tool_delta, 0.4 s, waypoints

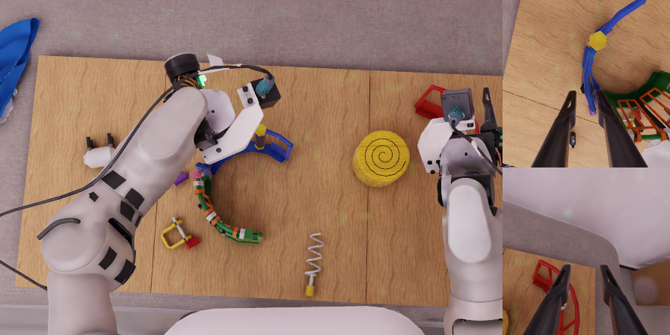R 275 850 243, 20 42 88, 90 -44 0, 27. L -31 906 212, 25 96 9, 36 -1 -93, 19. Camera 1058, 0 98 18, 100 0 0

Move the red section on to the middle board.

R411497486517467548501 L500500500500500500501
